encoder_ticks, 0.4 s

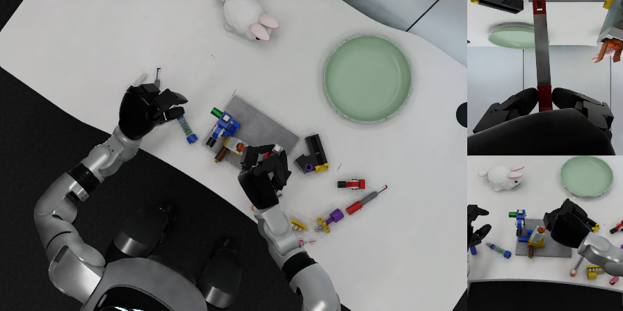R joints -64 -50 95 -7 -90 38 -5, 374 -51 168, 95 -7 -31, 7 100 0, 15, tips -9 64 132, -10 88 130, -47 33 64. L joints -11 42 -24 10 27 -8 49, 359 165 149, 72 -55 -41, 48 -3 88, 29, tips 6 62 125, 8 99 131, 44 39 55. Camera 242 -26 1392, 6 4 -100, 50 -87 0
1324,1483,3132,1973,1026,2481,1988,15,-9,64,132,-10,88,130,-47,33,64,1921,2530,1778,2167,2351,1954,2602,29,6,62,125,8,99,131,44,39,55

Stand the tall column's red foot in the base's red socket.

1320,1477,3131,1959,987,2488,2022,0,-9,64,132,-10,88,130,-47,33,64,1921,2530,1778,2167,2351,1954,2602,34,6,62,125,8,99,131,44,39,55
